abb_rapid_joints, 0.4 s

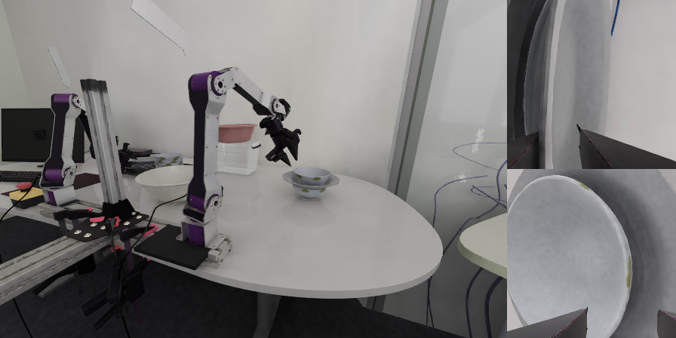R joints -15 96 74 -35 13 111, 398 -437 166, 43 -35 -83, -65 52 -56, 35. L joints 24 113 40 51 9 -86, 440 464 82, 90 24 -37, 35 10 93, 16. Camera -372 -583 348, 90 36 -27, 37 -93 0
T_ROB_R: MoveAbsJ [-14.9,96.3,73.8,-35.1,13.3,110.8], vmax, fine, tool0;
T_ROB_R: g_MoveTo 34.6;
T_ROB_L: MoveAbsJ [24.5,113.0,40.0,50.7,9.0,-86.3], vmax, fine, tool0;
T_ROB_L: g_MoveTo 16.0;

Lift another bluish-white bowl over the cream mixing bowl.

T_ROB_R: g_MoveTo 35.8;
T_ROB_L: MoveAbsJ [24.4,113.2,39.8,50.4,8.9,-86.1], vmax, fine, tool0;
T_ROB_L: g_MoveTo 17.8;
